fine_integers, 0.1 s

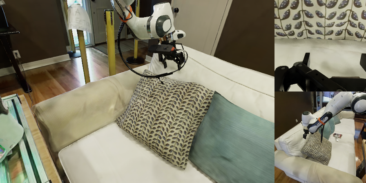R 808 -19 466, 26 -20 -95, -10 97 -23, 89. Camera 115 -486 848, 56 61 -56, 76 -65 5
80790,-1945,46590,-1820,28723,-3168,8880

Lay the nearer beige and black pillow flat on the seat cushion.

81614,-2267,46078,-1565,28832,-3139,8880
